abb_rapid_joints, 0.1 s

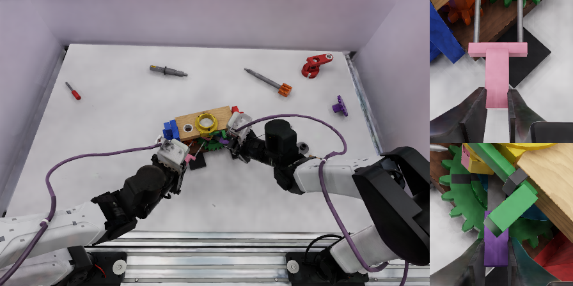R joints 29 97 32 40 -25 -25, 331 -57 59, 51 77 -39, 86 -46 22, 15. L joints -53 76 19 32 -22 -9, 251 73 75, 81 -44 -40, -48 -88 -1, 15. Camera -2 3 704, 46 -3 -89, 0 -100 3
T_ROB_R: MoveAbsJ [28.5,97.2,31.7,40.5,-25.2,-25.4], vmax, fine, tool0;
T_ROB_R: g_MoveTo 14.6;
T_ROB_L: MoveAbsJ [-52.9,76.1,18.8,31.9,-21.9,-9.3], vmax, fine, tool0;
T_ROB_L: g_MoveTo 14.9;

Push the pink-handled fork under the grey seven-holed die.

T_ROB_R: MoveAbsJ [27.6,95.5,31.2,39.2,-25.7,-26.8], vmax, fine, tool0;
T_ROB_R: g_MoveTo 0.0;
T_ROB_L: g_MoveTo 0.0;
